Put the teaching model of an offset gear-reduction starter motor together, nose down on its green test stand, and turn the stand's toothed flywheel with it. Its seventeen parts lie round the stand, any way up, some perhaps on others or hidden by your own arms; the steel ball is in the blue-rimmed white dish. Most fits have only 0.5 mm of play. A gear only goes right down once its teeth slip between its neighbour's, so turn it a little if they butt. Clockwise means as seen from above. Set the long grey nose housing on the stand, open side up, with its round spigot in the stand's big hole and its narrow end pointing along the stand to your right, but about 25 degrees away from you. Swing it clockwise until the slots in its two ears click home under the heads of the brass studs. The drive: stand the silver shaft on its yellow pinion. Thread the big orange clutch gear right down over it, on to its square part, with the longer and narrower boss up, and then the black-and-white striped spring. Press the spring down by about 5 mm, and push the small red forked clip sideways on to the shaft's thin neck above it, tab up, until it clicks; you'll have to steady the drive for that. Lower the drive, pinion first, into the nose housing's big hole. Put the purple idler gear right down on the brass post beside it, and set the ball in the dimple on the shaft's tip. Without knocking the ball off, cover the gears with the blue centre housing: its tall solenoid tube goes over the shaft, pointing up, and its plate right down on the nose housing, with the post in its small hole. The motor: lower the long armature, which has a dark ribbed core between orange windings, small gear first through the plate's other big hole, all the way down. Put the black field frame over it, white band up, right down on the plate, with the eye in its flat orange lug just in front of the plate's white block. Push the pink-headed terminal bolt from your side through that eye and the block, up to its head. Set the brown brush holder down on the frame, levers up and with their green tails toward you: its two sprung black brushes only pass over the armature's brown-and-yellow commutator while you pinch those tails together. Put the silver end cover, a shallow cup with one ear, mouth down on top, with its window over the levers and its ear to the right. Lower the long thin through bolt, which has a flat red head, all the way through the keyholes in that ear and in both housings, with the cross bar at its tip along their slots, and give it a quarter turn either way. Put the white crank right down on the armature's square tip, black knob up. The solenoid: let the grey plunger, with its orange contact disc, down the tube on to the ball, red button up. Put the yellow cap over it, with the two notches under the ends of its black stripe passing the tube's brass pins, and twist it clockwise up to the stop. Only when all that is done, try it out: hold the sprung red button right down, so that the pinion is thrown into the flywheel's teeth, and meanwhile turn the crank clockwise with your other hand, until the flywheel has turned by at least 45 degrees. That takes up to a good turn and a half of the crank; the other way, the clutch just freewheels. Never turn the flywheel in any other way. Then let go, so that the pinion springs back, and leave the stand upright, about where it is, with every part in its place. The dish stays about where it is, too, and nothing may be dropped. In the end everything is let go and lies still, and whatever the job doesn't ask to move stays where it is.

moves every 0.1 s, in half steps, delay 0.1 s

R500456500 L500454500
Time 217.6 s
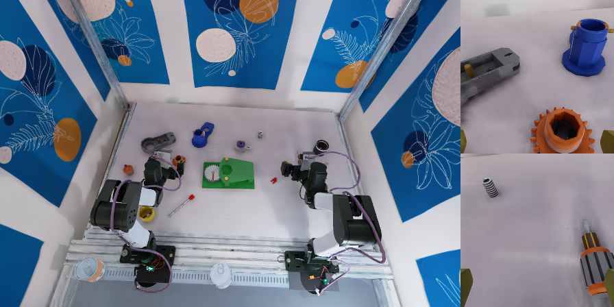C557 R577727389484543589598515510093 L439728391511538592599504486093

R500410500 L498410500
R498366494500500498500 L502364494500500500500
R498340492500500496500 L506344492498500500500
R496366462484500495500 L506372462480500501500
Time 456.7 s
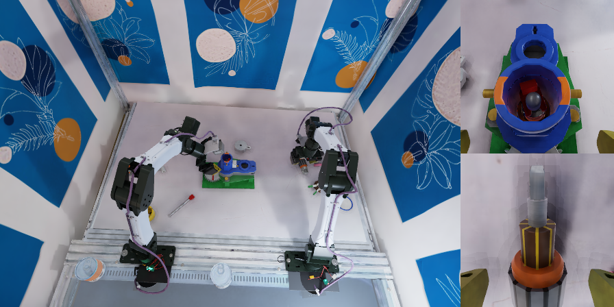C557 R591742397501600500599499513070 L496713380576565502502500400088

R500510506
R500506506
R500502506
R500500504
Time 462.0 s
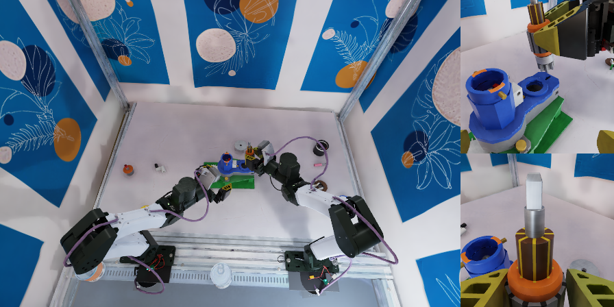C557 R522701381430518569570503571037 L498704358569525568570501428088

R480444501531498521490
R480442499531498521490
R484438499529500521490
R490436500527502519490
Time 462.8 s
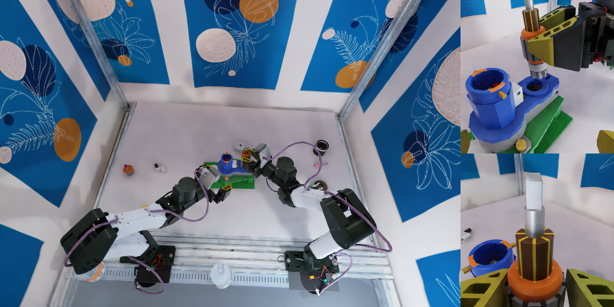C557 R519701381428511568569501573037 L498705358569525568570501428088

R498448502519502515490
R500452502517502513490
R500462502514502509490
R500476500508500506490
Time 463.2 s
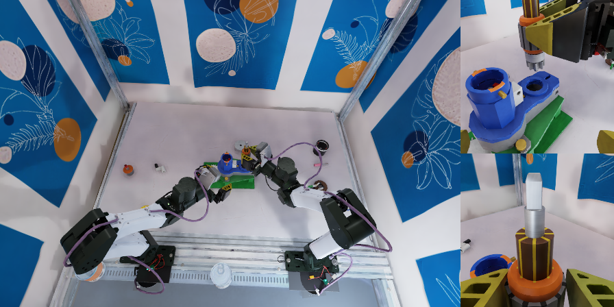C557 R519697381428504569569500572037 L498705358569525568570501428088

R500486500506500504490
R500492500
hold
hold
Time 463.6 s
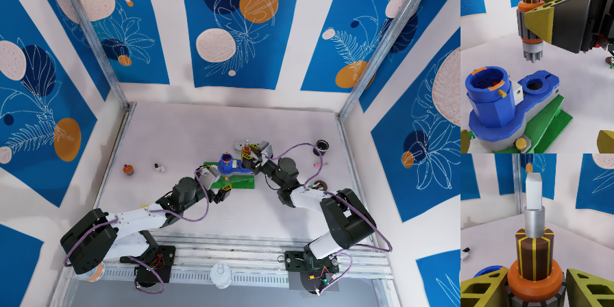C557 R519694382428500570570499572037 L498705358569525568570501428088

R500504500
R500506500
R500506500
R500504500
R500504500
R500504500
R500504500
R500504500
R500504500
R500504500
R500504500
R500504500
R500522498
R502538498498502500490
R502536498
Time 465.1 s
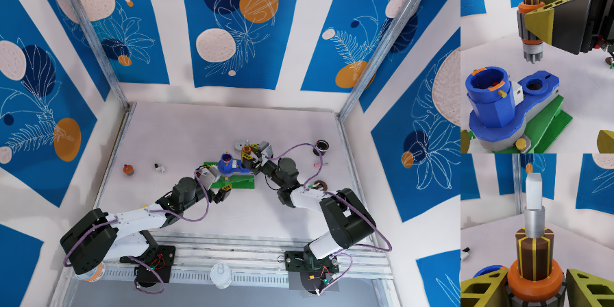C557 R519696381428500570570499572037 L498705358569525568570501428088

R500526500
R500506502508504506490
R500496502510504506490
R500500500508502506490
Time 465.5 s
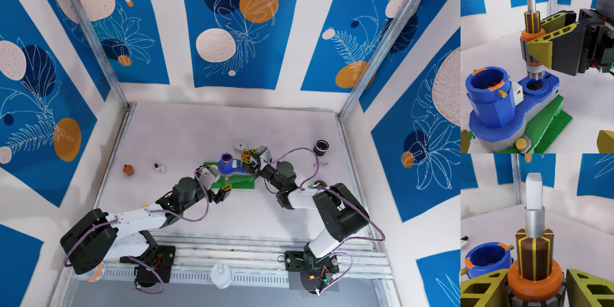C557 R519703381429504570570500571037 L498705358569525568570501428088

R502500502508502506490
R502502502508502506490
R502504502506502504490
R502502502506502504490
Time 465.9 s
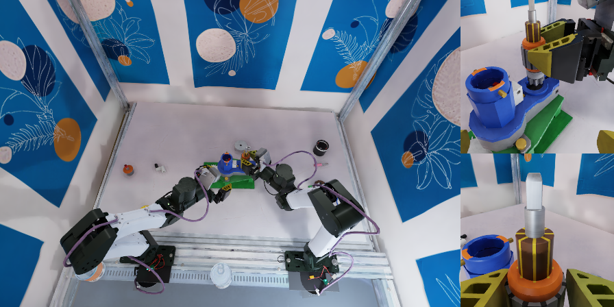C557 R519706381429503570570500571037 L498705358569525568570501428088

R502500502506502504490
R504502502506502504490
R504498502504502504490
R504492502506502504490
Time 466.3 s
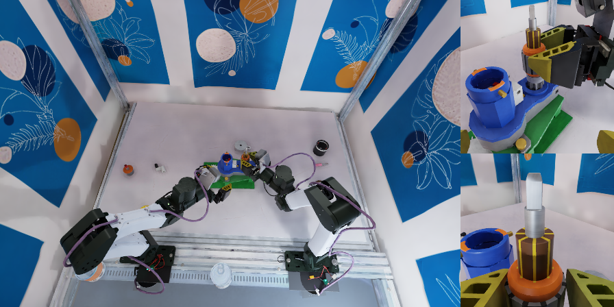C557 R519708381429502570570500571037 L498705358569525568570501428088

R502494502
R502494502
R504494502
R504494502
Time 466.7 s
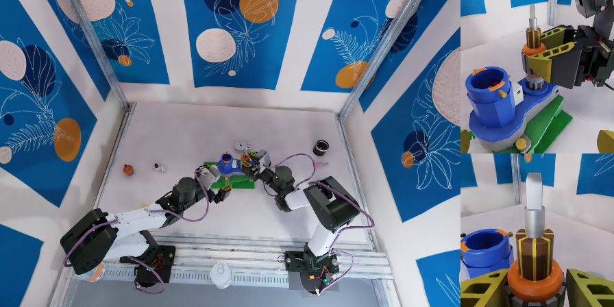C557 R519707381429501570570500571037 L498705358569525568570501428088

R502494502
R502496504
hold
hold
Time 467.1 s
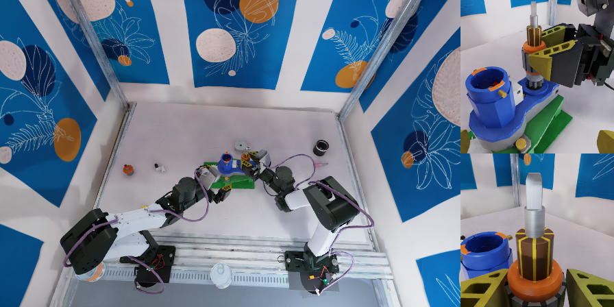C557 R519707381429499571571499571037 L498705358569525568570501428088

hold
R502512502
R502524502498500500490
R502522502
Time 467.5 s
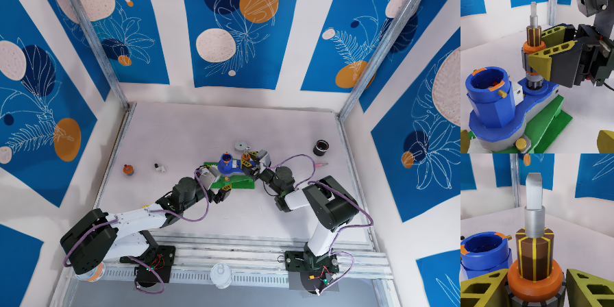C557 R519708381429499571571499571037 L498705358569525568570501428088

R502520500
R502514500
R500518498
R500514498
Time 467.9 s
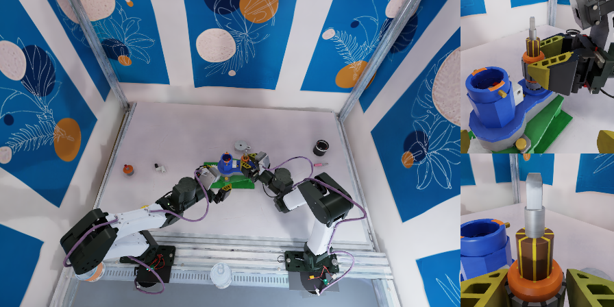C557 R519712382429500571571500571037 L498705358569525568570501428088

R500510498
R502508498500500500490
R500514498
R500518498
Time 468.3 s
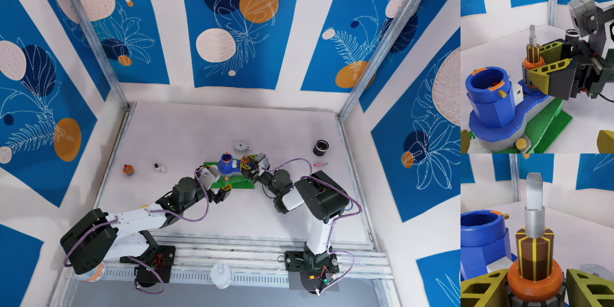C557 R519714382429500571571500571037 L498705358569525568570501428088

R502514498
R502508500
R502508498
R502508498
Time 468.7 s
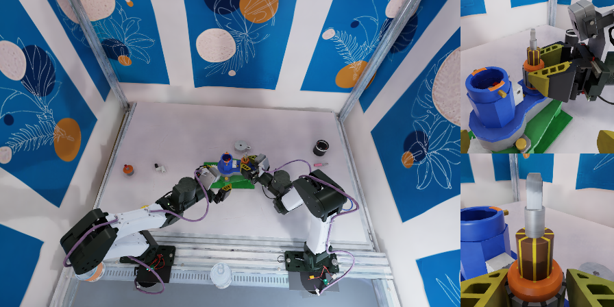C557 R519715382429499571571499571037 L498705358569525568570501428088

R502508500
R502508500
R500508498
R500508498
R500508498
R502508500
R500508498
R500508498
R500508498
R500508500
R500508498
R500508498
R500508498
R500506500
R500506498
R500506498
R498506498
R500506498
R500506500
R500506500
R500506500
R500506500
R500504500
R500502500500500500490
R500502500500500500539
R500502500500500500539
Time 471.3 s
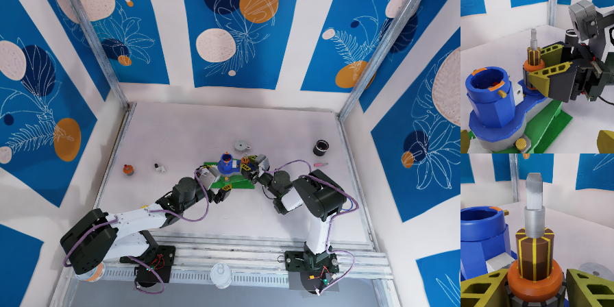C557 R519715381429499571571499571043 L498705358569525568570501428088

R500498502502500500525
R498486504
R498482504506500504500
R498482504506500504500
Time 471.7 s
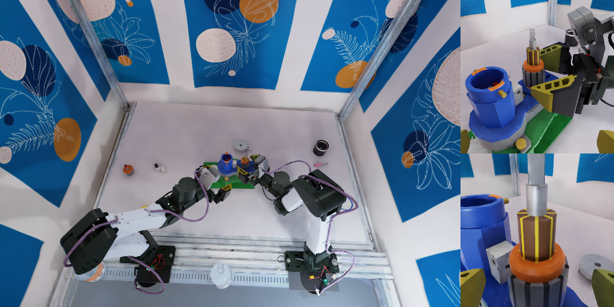C557 R519717381429502571571500571074 L498705358569525568570501428088

R498484504506500504500
R498484504506500504500
R498484504506500502500
R498482504506500504500
R498484504506500502500
R498484504506500502500
R498488504
R500492502
R500496500
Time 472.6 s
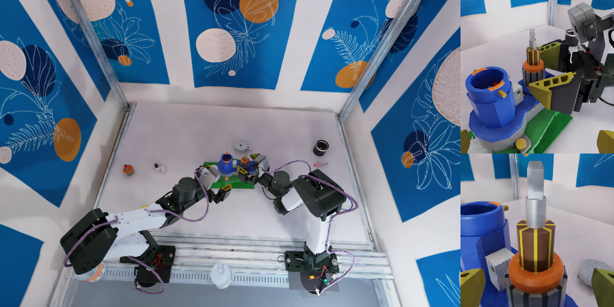C557 R519716381429500571571500571074 L498705358569525568570501428088

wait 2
R509494488498500500500
R519488477496498498500
R543484470490506498500
R564486465484514499500
R581506476472526501500
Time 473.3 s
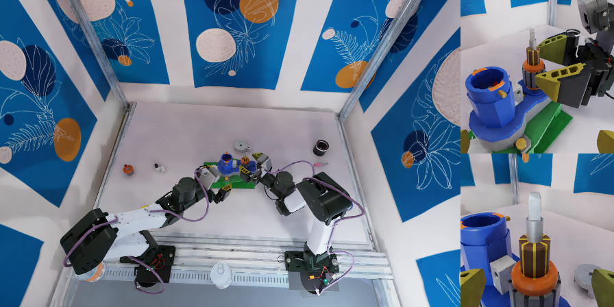C557 R522711379430498572572499570074 L498705358569525568570501428088

R588528490462536502500
R592550504454544502500
R595562510450548502500
R597570510448550504500
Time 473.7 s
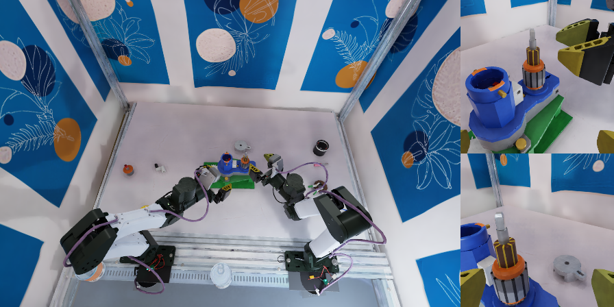C557 R533707378441502581581507558074 L498705358569525568570501428088

R598572508448550504500
R600570505448552504507
R600568503450552504507
R598568502450552504506
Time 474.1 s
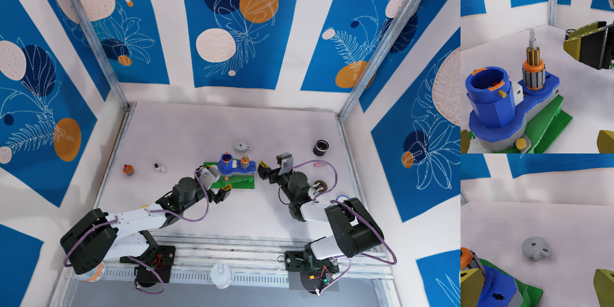C557 R546710381460514591591518537079 L498705358569525568570501428088

R596564504452552504500
R594554508454552506500
R593540512458552506500
R593534514458552508500
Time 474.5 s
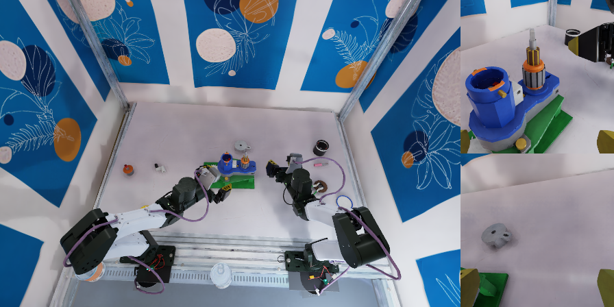C557 R558716383481531593596526511083 L498705358569525568570501428088

R591536512458552508500
R589536510458552506500
R586542508458552506500
R586548508454552506500
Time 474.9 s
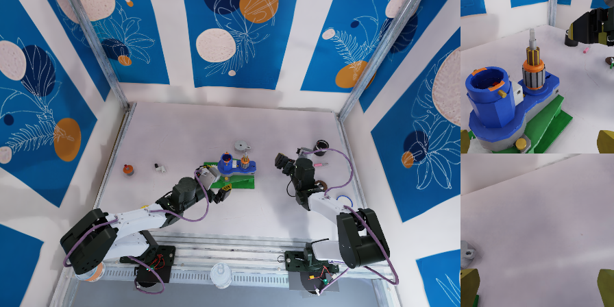C557 R570715389500542591594530485083 L498705358569525568570501428088

R586556506452554506500
R584556506452554504500
R582554504452554504500
R582552502452554504500
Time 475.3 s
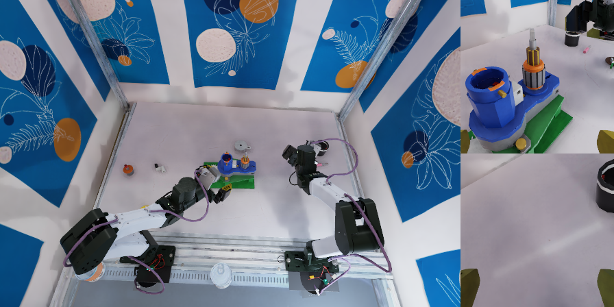C557 R580718395518556581586530460083 L498705358569525568570501428088

R582550500452554504500
R580548498450554504505
R578550496448552504505
R576550493448552504500
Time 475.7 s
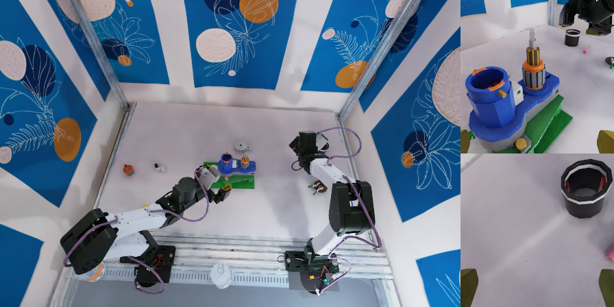C557 R590720404532568566573527437086 L498705358569525568570501428088

R575550487446552504500
R572546491448550502500
R566542491452546502500
R557538485456540500500
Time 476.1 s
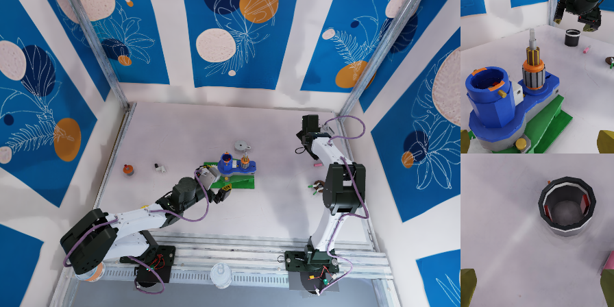C557 R600721413540578548556520420087 L498705358569525568570501428088

R545538468460532498500
R540536462462528498500
R536534460464524498500
R537532466466522498500
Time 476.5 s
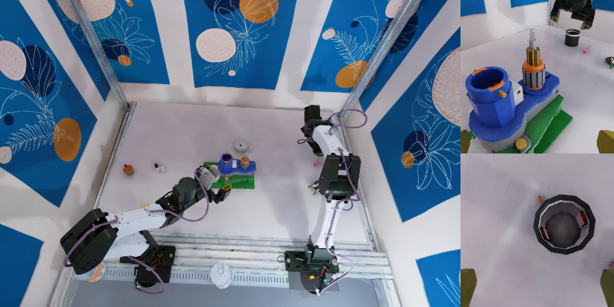C557 R605723418543583536544515412087 L498705358569525568570501428088

R534532462468520497500
R530532461468518495500
R528532459468518495500
R526530463470516495500
